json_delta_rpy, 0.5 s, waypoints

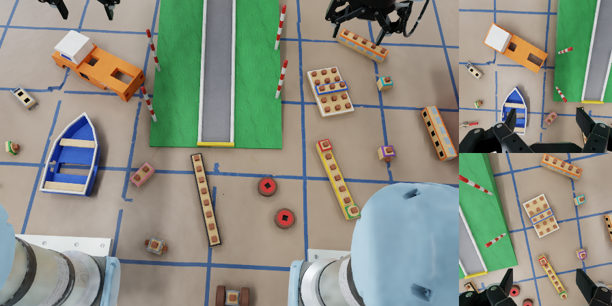R 521 -295 319, -2 -3 -100, -21 -98 3, 87. L 509 259 359, 1 3 -100, 5 -100 -3, 87. Camera -4 -44 900, 39 1 -92, 5 -100 1

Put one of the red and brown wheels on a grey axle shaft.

{"right": {"position": {"x": -28.4, "y": 27.9, "z": -15.5}, "rotation": {"roll": 0.4, "pitch": -0.2, "yaw": 3.0}}}
